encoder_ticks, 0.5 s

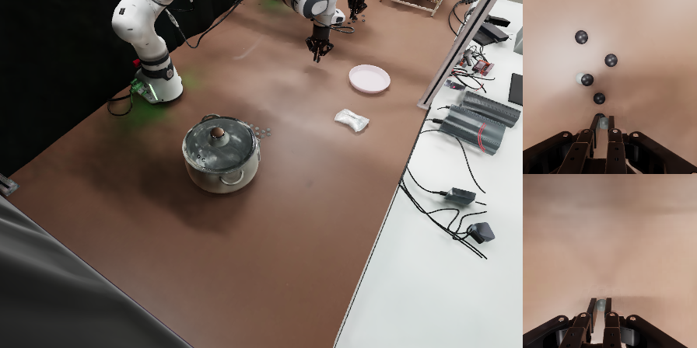R joints 26 48 26 -89 -28 133 -25, 475 -1 44, 3 1 -100, 100 -5 3, 15. L joints -14 17 3 -140 -4 157 -67, 482 444 41, 1 -1 -100, 87 -50 1, 15. Camera 857 -1143 855, -28 47 -84, 85 52 0
2341,2596,2349,1031,1730,3563,1758,15,1884,2241,2085,459,2001,3832,1287,15

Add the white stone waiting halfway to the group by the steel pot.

2118,2353,2409,693,1797,3650,1630,0,1772,2218,2016,541,2059,3724,1250,0
